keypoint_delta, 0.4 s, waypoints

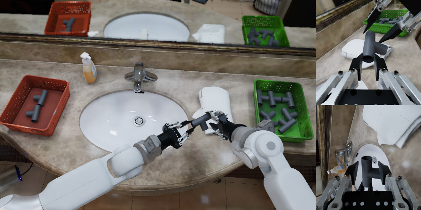R 186 843 505, -31 64 70, 35 76 -54, 46. L 126 850 484, 76 27 59, 54 25 -80, 23. Camera 1001, 0 83 56, 100 0 0

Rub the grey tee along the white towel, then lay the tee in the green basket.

R495508509516536475484466524 L500500500487495518512506481
